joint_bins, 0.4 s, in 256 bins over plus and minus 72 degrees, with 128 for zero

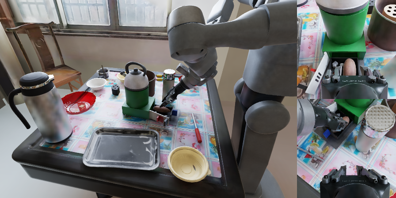R joints 36 21 -110 138 103 -30 39, 288 -188 130, 29 19 -94, 56 -83 0, 25. L joints 167 82 -83 -105 -132 -29 -69, 424 -57 63, 61 -6 -79, -9 -100 0, 50. Camera 352 675 599, 16 -81 -57, -98 -20 0

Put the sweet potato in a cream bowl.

135 132 120 128 129 132 127 65 131 130 133 133 128 125 134 126
